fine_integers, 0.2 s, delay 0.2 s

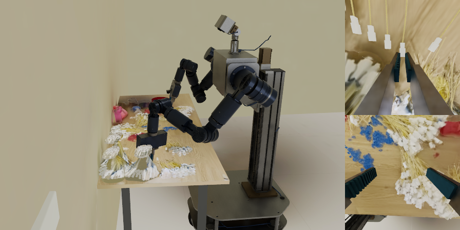R 315 -430 128, 31 1 -95, 0 -100 -1, 92. L 480 199 23, 8 -8 -99, -88 -48 -4, 9. Camera 522 1777 855, -10 -93 -34, -99 10 0
31480,-43042,12792,-30959,-48,-4910,9155,48029,19918,2252,26769,-15894,1696,912

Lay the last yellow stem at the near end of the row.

31479,-43039,12797,-30957,-50,-4913,9155,48029,19918,1806,26767,-15904,1698,2413
